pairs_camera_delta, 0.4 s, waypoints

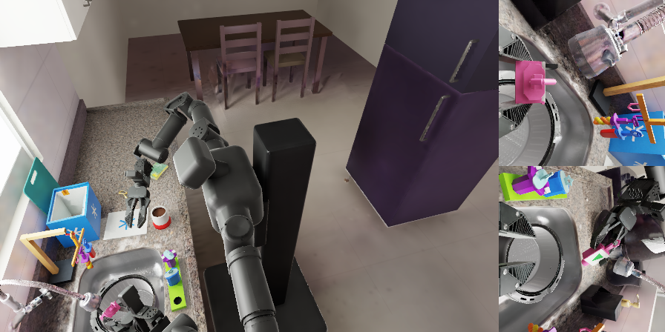R -468 238 1203, 0 93 -37, -100 0 -1, 30. L -458 496 1003, -81 13 57, 47 -43 77, 47. Camera 1164, 0 -73 -69

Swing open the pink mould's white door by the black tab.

R: position x=+0 y=+0 z=+0 rotation rx=+0.0 ry=+0.0 rz=-0.1 grip=-1 | L: position x=-6 y=+1 z=+0 rotation rx=+0.7 ry=-2.4 rz=-0.5 grip=-46
